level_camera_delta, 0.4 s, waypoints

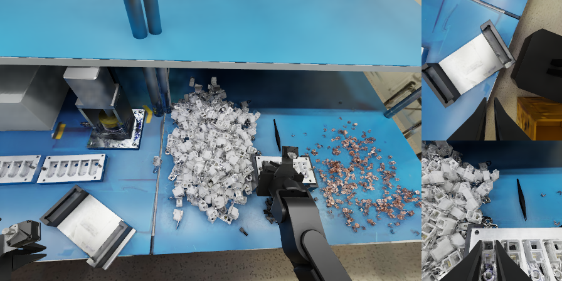R 197 482 213, -2 56 83, 100 2 1, 17. L -273 420 1, 31 94 14, 41 0 -91, 9. Camera 553, 7 86 51, 100 -8 0

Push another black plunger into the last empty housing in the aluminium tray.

R501494507476499498505 L500500500500500500501
